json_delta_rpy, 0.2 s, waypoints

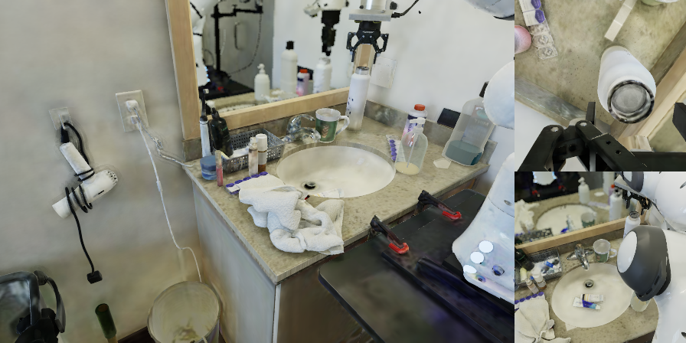R 679 -348 269, -2 0 -100, 86 50 -2, 75. Camera -100 629 505, 72 -46 -52, -54 -84 1

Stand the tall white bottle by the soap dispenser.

{"arm": {"position": {"x": -0.7, "y": -0.3, "z": -20.1}, "rotation": {"roll": -0.1, "pitch": -1.0, "yaw": -0.7}, "grip": 0.85}}
